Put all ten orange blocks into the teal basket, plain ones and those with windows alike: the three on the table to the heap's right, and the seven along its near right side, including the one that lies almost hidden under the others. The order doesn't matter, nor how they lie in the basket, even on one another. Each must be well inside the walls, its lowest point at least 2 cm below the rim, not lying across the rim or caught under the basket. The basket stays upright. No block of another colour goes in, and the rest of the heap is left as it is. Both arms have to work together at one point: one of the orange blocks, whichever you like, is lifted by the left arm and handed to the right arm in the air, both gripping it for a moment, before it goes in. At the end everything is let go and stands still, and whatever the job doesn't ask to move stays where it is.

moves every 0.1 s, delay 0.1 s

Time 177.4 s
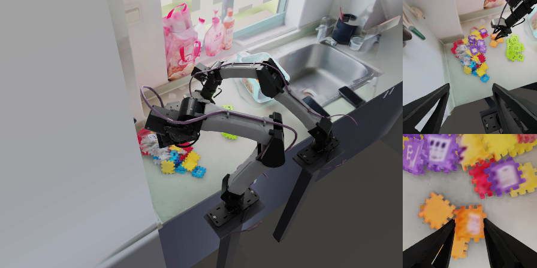C550 R502773511461589477455503589047 L484703419481579558595500530072

R499499500500500500460
R500499501500500500460
R499490500
R498481500
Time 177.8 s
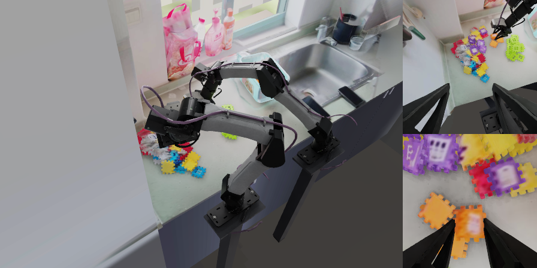C550 R502773511461589477455503589047 L484703419481579558595500530072

R497482500
R499488500
R502495499
R502498499
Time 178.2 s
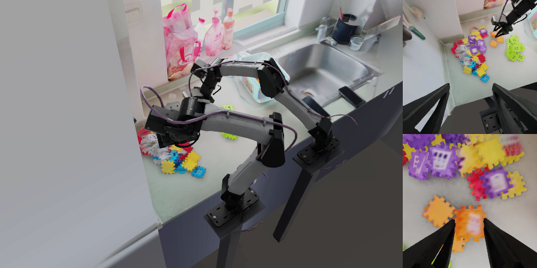C550 R501769512460589478455502589047 L484703419481579558595500530072

R501498499
R500497500
R499497500
R499497501
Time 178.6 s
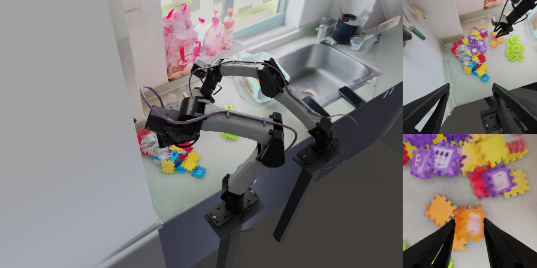C550 R502769512461589477455503589047 L484703419481579558595500530072

R499498501
R499498501
R499498500
R499498500
R499498501
hold
R500476501501503500490
R500455500501506499490
R508439507502512499490
R517429512503516500490
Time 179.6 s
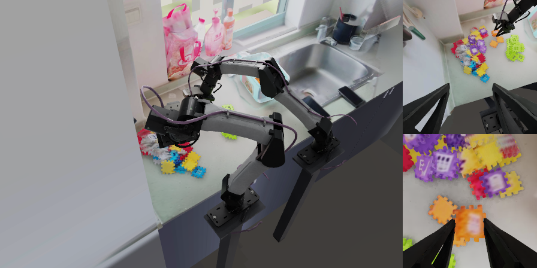C550 R501764512461589479458503591047 L484703419481579558595500530072

R529439516502520499490
R536452520502521499490
R534471523501520498490
R535483527501521498490
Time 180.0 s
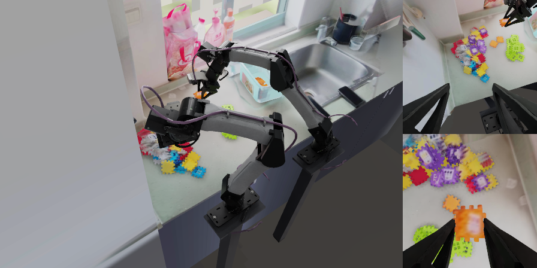C550 R508746515458590487472501596047 L484703419481579558595500530072

R533486529502522500490
R527487522502518501490
R526480526504519503490
R526476528505520504490
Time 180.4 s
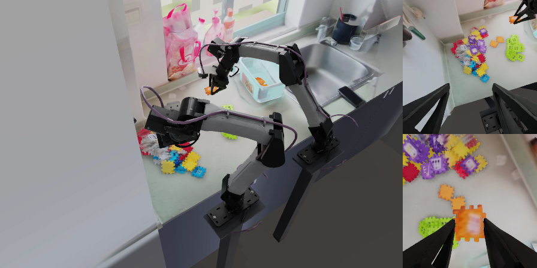C550 R519744522460591493491503600047 L484703419481579558595500530072

R522481523505517503490
R526480526505519503490
R528481527505521504490
R524485521504517503490
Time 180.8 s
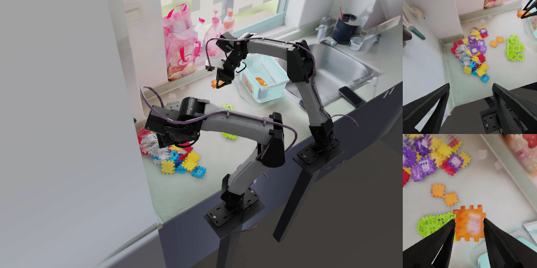C550 R526741528458591502507501600047 L484703419481579558595500530072

R526482525505519504490
R528480527505521504490
R523484521504517503490
R527483525505520504490
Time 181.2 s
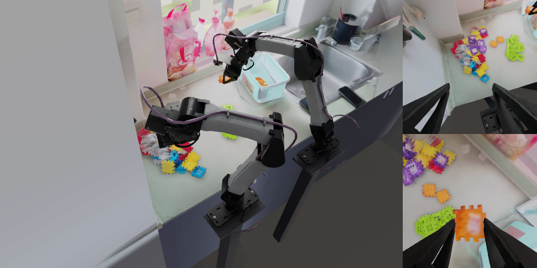C550 R534738534459590511525500597047 L484703419481579558595500530072

R529483526505521504490
R524487520504517503490
R527484525505519504490
R530485526505521505490
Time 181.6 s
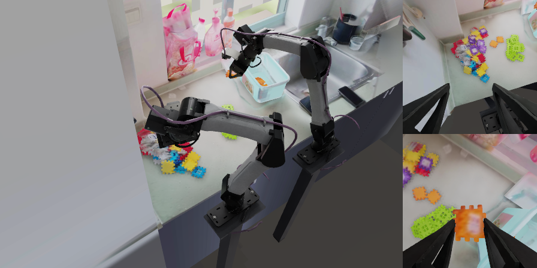C550 R542736540460590519541499591047 L484703419481579558595500530072

R525488520504517504490
R528487524505519504490
R529487527506521505490
R524490521505517504490
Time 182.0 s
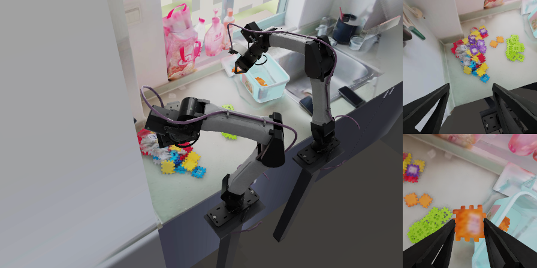C550 R550734545462589526555499583047 L484703419481579558595500530072

R529489525506519504490
R531489527507520505490
R526490522506517504490
R531489525506519504490
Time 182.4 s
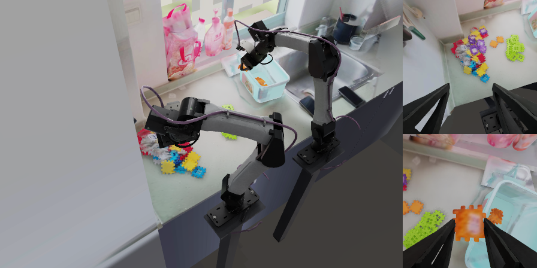C550 R558734551465587533569500573047 L484703419481579558595500530072

R532488528507520505490
R529490523506517504490
R532494525507518504490
R533498526507519504490
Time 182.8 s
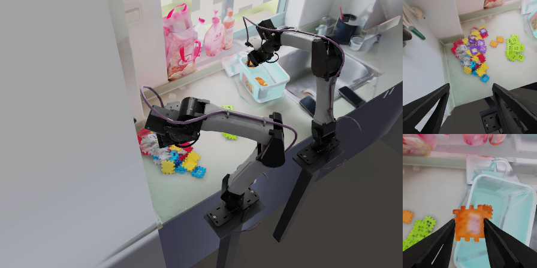C550 R567734557469586540580501560047 L484703419481579558595500530072

R530499524507518504490
R527508524507516503490
R522517521507513503490
R519526519506511502490
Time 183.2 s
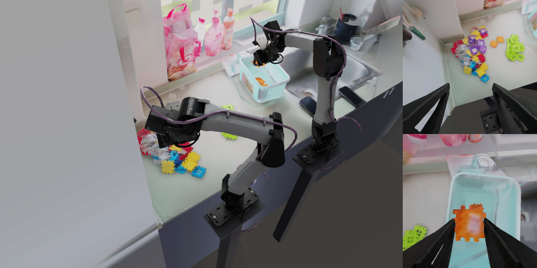C550 R575738563474585546588501548047 L484703419481579558595500530072

R514533516506508502490
R508538515506506501490
R504542512505504501490
R503531511505503501490
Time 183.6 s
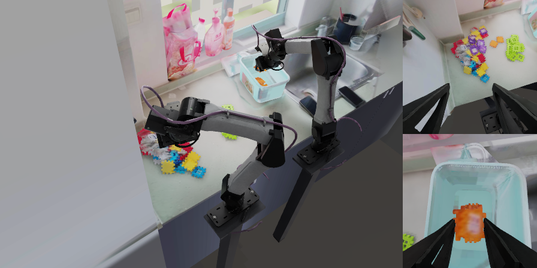C550 R579749564475584548590502543047 L484703419481579558595500530072

R502524511505503501490
R502518511506503501490
R503519510505503501490
R504521506503503500490
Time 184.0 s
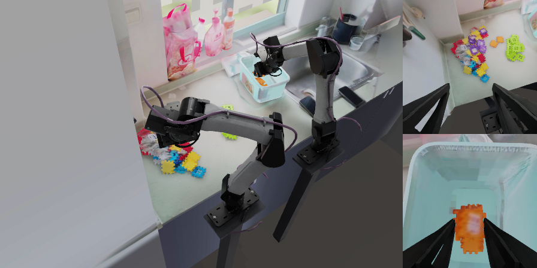C550 R578756566475583550590502543047 L484703419481579558595500530072

R505519506503503500490
R505515506503503500490
R505514505503503500490
R505514505502503500490
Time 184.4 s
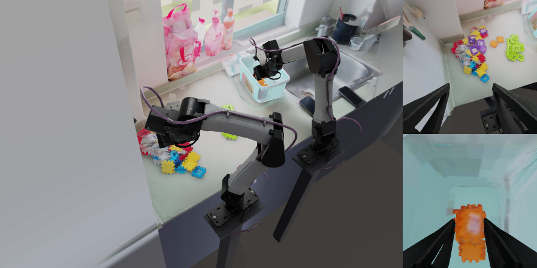C550 R578761566474583550590502543047 L484703419481579558595500530072

R505515504502503499490
R505515504502503499490
R506512503502503499490
R506509503502503499490
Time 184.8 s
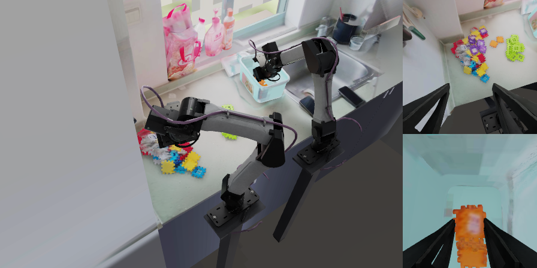C550 R578763566474582551590502543047 L484703419481579558595500530072

R506506503502503499490
R506506503502503499490
R506507502501503499490
R506507502501503499490
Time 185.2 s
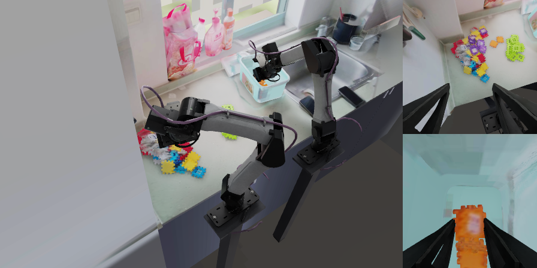C550 R578764567474582551590502543047 L484703419481579558595500530072

R505506501
R504504501
R503501502
R501500502
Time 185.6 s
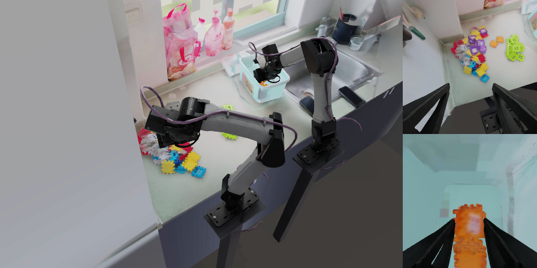C550 R579765567476582552591501541047 L484703419481579558595500530072

hold
hold
hold
hold
R499500499500500500521
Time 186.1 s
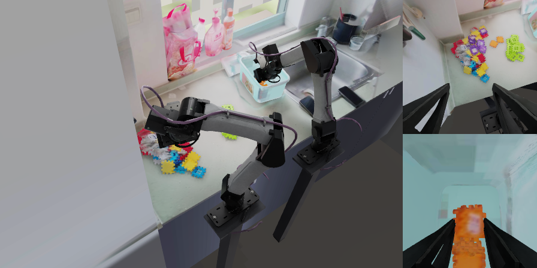C550 R579765567477582553592500540047 L484703419481579558595500530072

R499500499500500500521
R499500499500500500519
hold
hold
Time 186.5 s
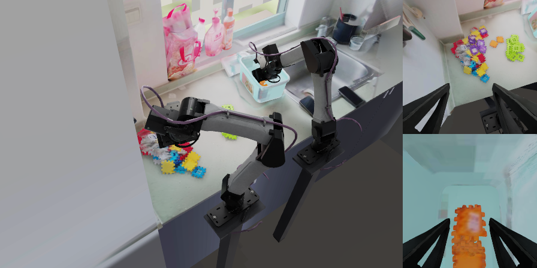C550 R579765567477582553592501540067 L484703419481579558595500530072

hold
R500478499
R500457500
R499436500
R497415503503499502500
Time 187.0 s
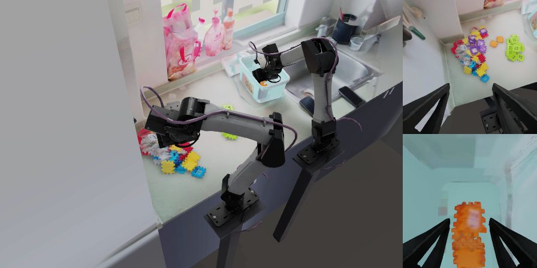C550 R580764566478584550592500540067 L484703419481579558595500530072

R489413494503496502500
R483425481500494500500
R475452468496491498500
R468471460494488497500
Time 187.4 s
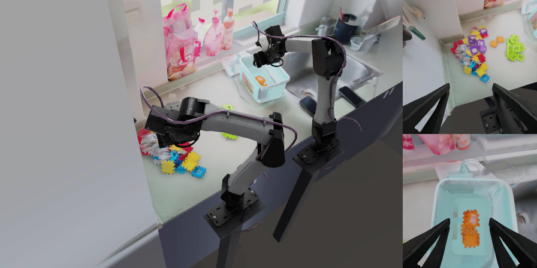C550 R576740567475580554591500542067 L484703419481579558595500530072

R469481460494488497500
R470484463495488497500
R469480466497488498500
R467478469499488499500
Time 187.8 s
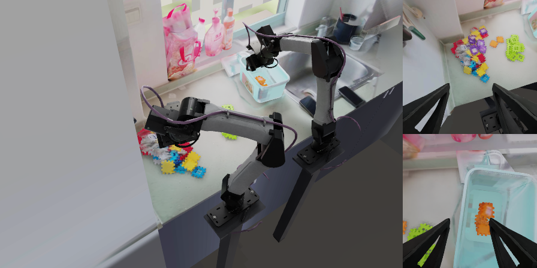C550 R567739556473586544585500552067 L484703419481579558595500530072

R466480468499487499500
R466482468499487499500
R468483469498487498500
R468488469498486498500
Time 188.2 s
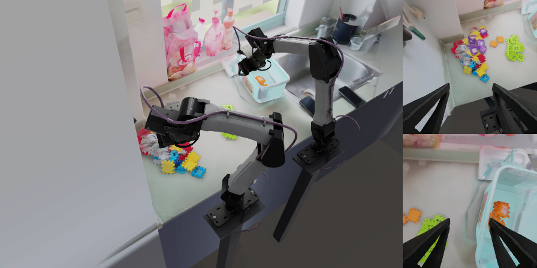C550 R556738546470588538578500562067 L484703419481579558595500530072

R468494469497486497500
R469502469496486496500
R468508468495486495500
R468510468495486495500
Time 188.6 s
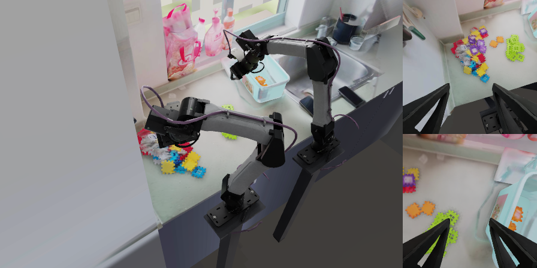C550 R546738537468589532570500571067 L484703419481579558595500530072

R469510469496486495500
R469510469496486495500
R469510469496486495500
R470509470496487495500
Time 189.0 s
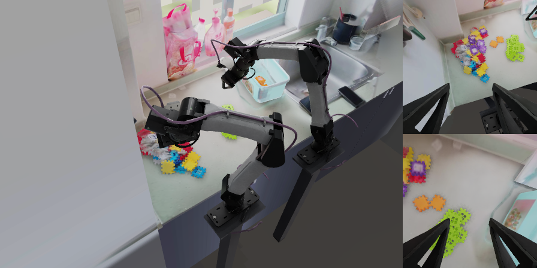C550 R536743528469592524561499579067 L484703419481579558595500530072

R470510469496487495500
R470511468496487495500
R471511469496487495500
R471512468496487495500
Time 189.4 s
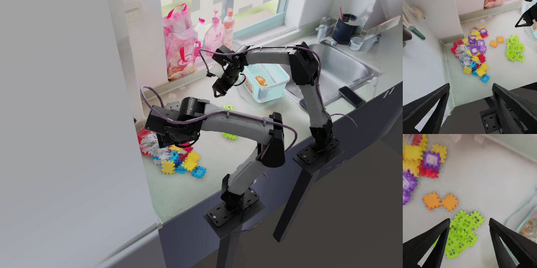C550 R526748519471594518551499586067 L484703419481579558595500530072

R471512468496487495500
R472511468496488495500
R472512467496488495500
R474512467496488495500
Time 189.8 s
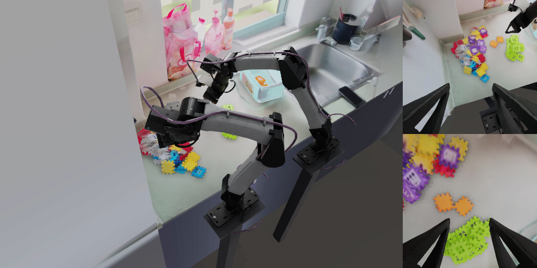C550 R516753511473595513542499591067 L484703419481579558595500530072

R477512470497489495500
R485508476497491496500
R489508480497492496500
R492507484497494497500
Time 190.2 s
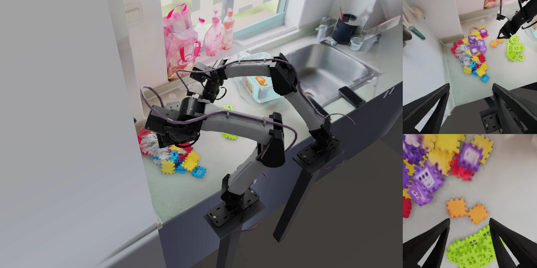C550 R508758503475596510534499594067 L484703419481579558595500530072

R491508485498494498500
R493508484498494498500
R493506485498494498500
R492504488498495499500
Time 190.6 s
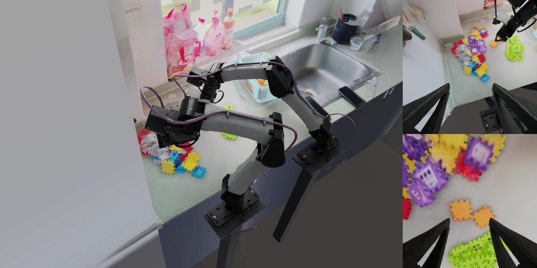C550 R506761501477597509531499595067 L484703419481579558595500530072

R492503489498495499500
R494503489498495499500
R494503488498495499500
R496502488498495498500
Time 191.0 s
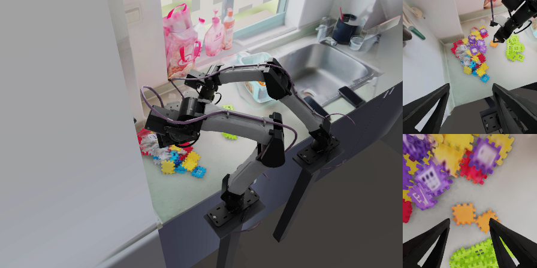C550 R504763499477597508529499596067 L484703419481579558595500530072

R497500490498496499500
R498498492498496499500
R500498493498497499500
R500498493498497499500
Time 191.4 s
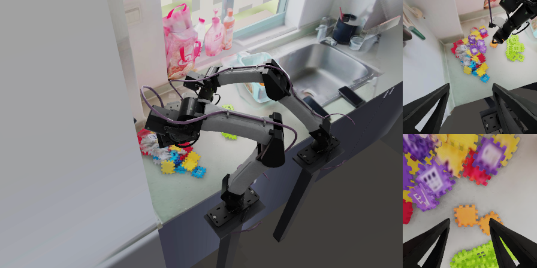C550 R503764498477597508528499596067 L484703419481579558595500530072

R500498493498497499500
R500498493498497499500
R500499494498497499500
R501500496
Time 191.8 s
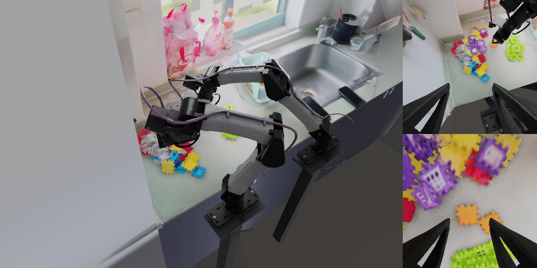C550 R502763497477597507527500596067 L484703419481579558595500530072

R501501498
hold
hold
hold
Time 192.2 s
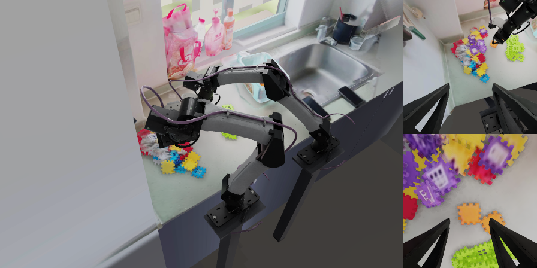C550 R503763496478597505525501597067 L484703419481579558595500530072

hold
R499509501
R499515501
R499520500
R500522500500500501500
R500520500
R498516500
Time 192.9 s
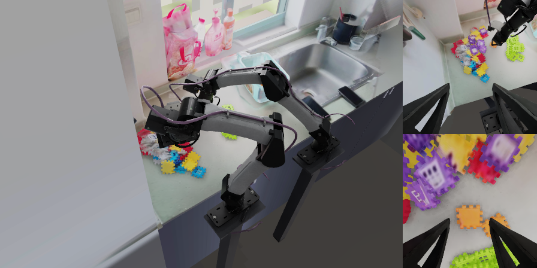C550 R503768496478598505525501597067 L484703419481579558595500530072

R497513501
R498513501
R500514500
R500514499499499500500
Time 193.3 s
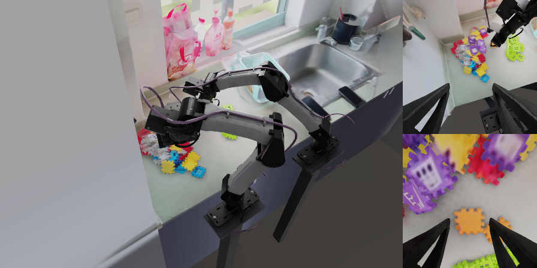C550 R502771497477597505525501597067 L484703419481579558595500530072

R501511499
R501508500
R500504501
R500503501
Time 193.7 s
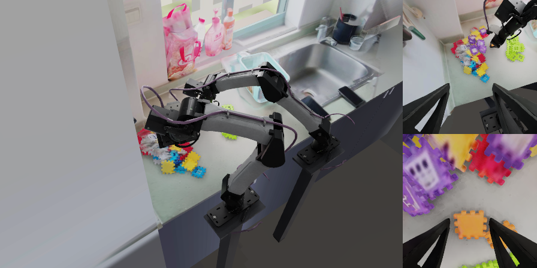C550 R502773496477597504524502597067 L484703419481579558595500530072

R501503501
R501503501
R501503501
R501502501
R501502501
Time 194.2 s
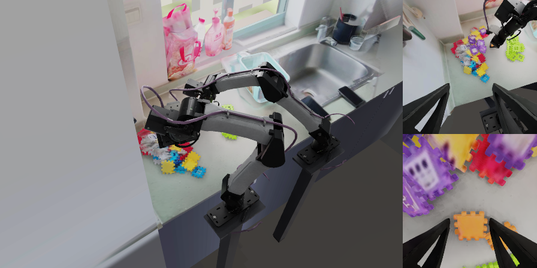C550 R502774496477597504524502597067 L484703419481579558595500530072

hold
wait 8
R501501500500500500460
R501501500500500500460
R502501497499500500460
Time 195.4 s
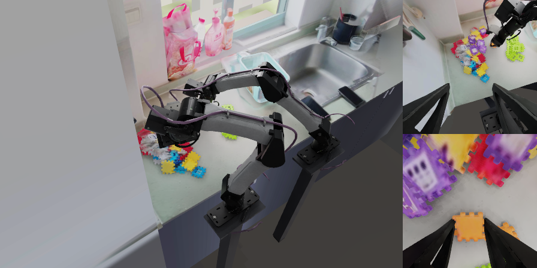C550 R502774497476597505524501597048 L484703419481579558595500530072

R502501498499500500460
R502501498499500499460
R502501498499500499460
R502493498
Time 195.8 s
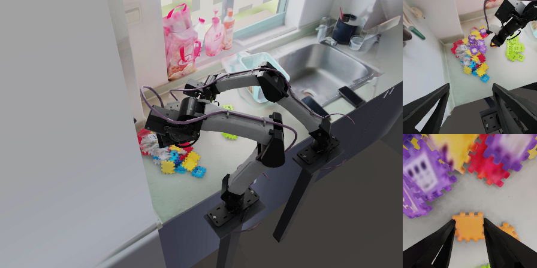C550 R502774497476597505524501597047 L484703419481579558595500530072

R502484498
R502484498
R501484499
R499484501
R499484501
R499484501
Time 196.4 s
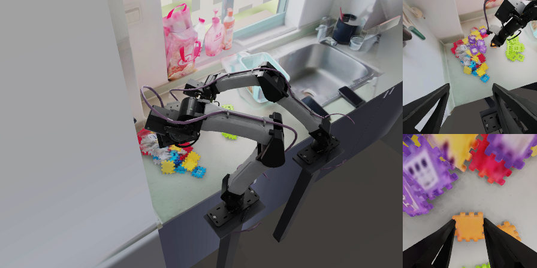C550 R502774496477597504524502597047 L484703419481579558595500530072

R498484501
R497485502
R495486503
R496489503501501503490
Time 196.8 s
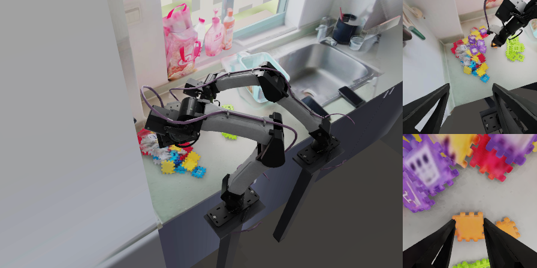C550 R503772496479598503524502597047 L484703419481579558595500530072

R496491502
R497492501
R497493501
R498495501
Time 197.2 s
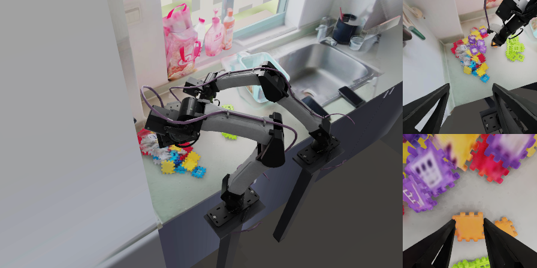C550 R503771496478597503524502597047 L484703419481579558595500530072

R499498501
hold
R500503500
R501503500
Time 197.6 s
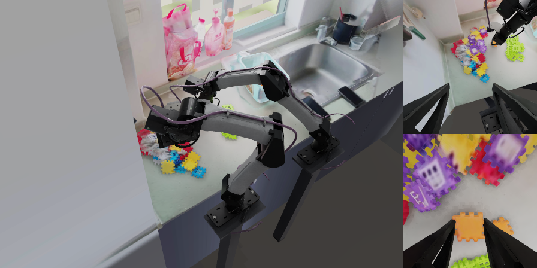C550 R502769496476597504524502597047 L484703419481579558595500530072

R501503500
R502503500
R502503500
R502503499
R501502499
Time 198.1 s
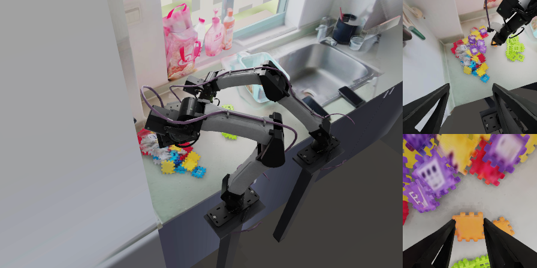C550 R502770496476597504524502597047 L484703419481579558595500530072

hold
hold
hold
R501477501
R502455502
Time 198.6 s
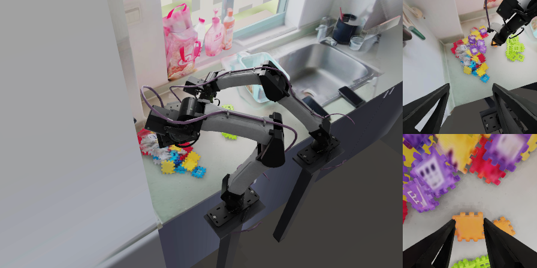C550 R502770496477597504524502597047 L484703419481579558595500530072

R510436508501503500490
R517424513501505501490
R531438519501508500490
R539458525500510498490
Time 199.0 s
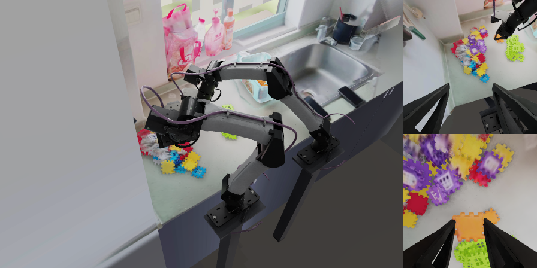C550 R503753497474596505526502597047 L484703419481579558595500530072

R544477526499510496490
R533494517499507495490
R531497516499507495490
R531494517499508497490
